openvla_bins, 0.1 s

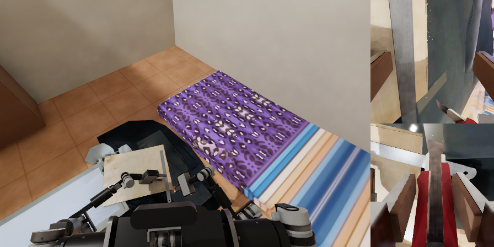R -63 468 1230, -55 52 66, 34 86 -39, 27. L -172 414 1314, 77 22 60, 58 -62 -53, 61. Camera 1352, -2 -62 -79

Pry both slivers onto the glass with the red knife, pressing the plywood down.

127 129 129 130 128 126 1 129 129 130 128 128 128 206
